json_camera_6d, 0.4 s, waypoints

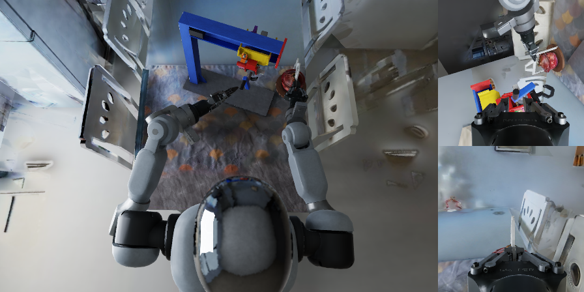R 327 -281 1230, 16 -82 55, 99 15 -6, 6. L 54 -195 1019, 79 -49 37, -32 18 93, 26. Camera 1217, -1 -31 -95
{"right": {"position": [0.327, -0.281, 1.230], "rotation": [0.035, -0.553, -0.833, 0.987, 0.150, -0.058], "gripper": 0.006}, "left": {"position": [0.054, -0.195, 1.019], "rotation": [0.522, 0.853, 0.015, -0.319, 0.179, 0.931], "gripper": 0.026}}

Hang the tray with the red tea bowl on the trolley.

{"right": {"position": [0.327, -0.284, 1.224], "rotation": [0.029, -0.541, -0.841, 0.987, 0.147, -0.061], "gripper": 0.000}, "left": {"position": [0.054, -0.196, 1.019], "rotation": [0.523, 0.852, 0.014, -0.319, 0.180, 0.931], "gripper": 0.026}}
